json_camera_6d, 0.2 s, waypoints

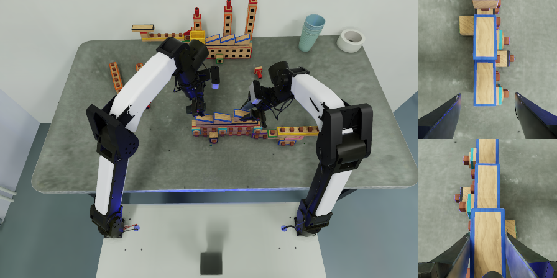R 116 -85 852, -68 36 63, -2 -88 48, 31. L -24 -105 805, 26 47 84, 2 87 -49, 53. Camera 823, -1 -48 -88
{"right": {"position": [0.116, -0.085, 0.852], "rotation": [-0.731, -0.310, -0.607, -0.025, -0.878, 0.477], "gripper": 0.031}, "left": {"position": [-0.024, -0.105, 0.805], "rotation": [0.964, -0.150, -0.219, 0.025, 0.872, -0.489], "gripper": 0.053}}

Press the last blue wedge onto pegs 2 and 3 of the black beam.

{"right": {"position": [0.115, -0.083, 0.854], "rotation": [-0.732, -0.312, -0.605, -0.023, -0.877, 0.480], "gripper": 0.000}, "left": {"position": [-0.025, -0.105, 0.805], "rotation": [0.964, -0.150, -0.219, 0.025, 0.872, -0.489], "gripper": 0.054}}
